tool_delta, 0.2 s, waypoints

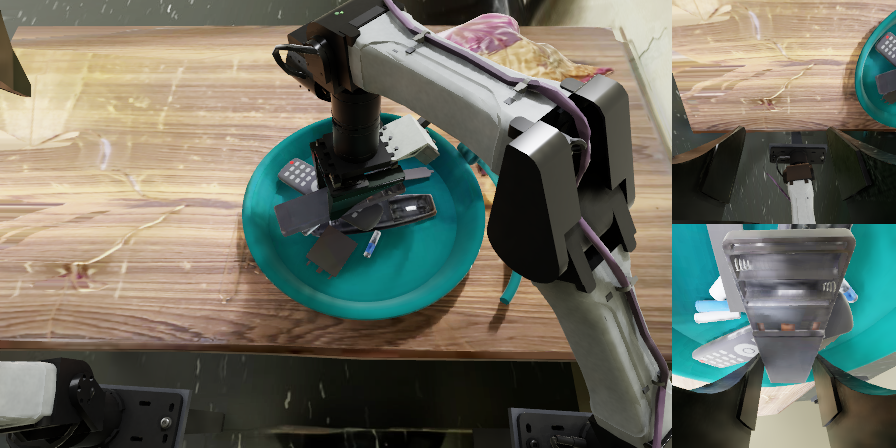R -18 531 299, 1 99 -16, 31 -16 -94, 51. L -343 282 288, 1 89 46, 100 1 -4, 87. Camera 599, -2 90 44, 100 2 0

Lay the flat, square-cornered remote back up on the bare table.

R500502489500500500458 L500508504499499503460
